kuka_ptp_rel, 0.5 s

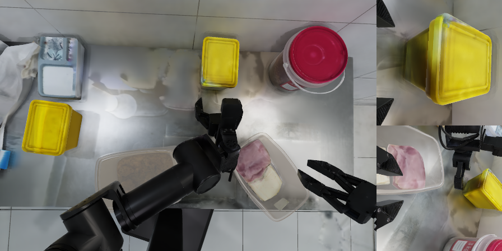R joints 31 -90 4 -115 -59 10 27, 336 -266 154, 26 63 -73, 81 -55 -20, 39. L joints -10 0 -42 -79 38 12 62, 474 33 26, 71 25 -66, 33 -94 -1, 103. Camera 292 103 699, 8 -2 -100, 34 -94 4

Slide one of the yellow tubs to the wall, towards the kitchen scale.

R: PTP_REL {A1 -5.36, A2 10.34, A3 -0.49, A4 1.45, A5 9.36, A6 7.08, A7 7.17}
R: GRIP(36.2)
L: PTP_REL {A1 -1.90, A2 1.55, A3 -3.02, A4 0.63, A5 3.19, A6 -1.84, A7 1.72}
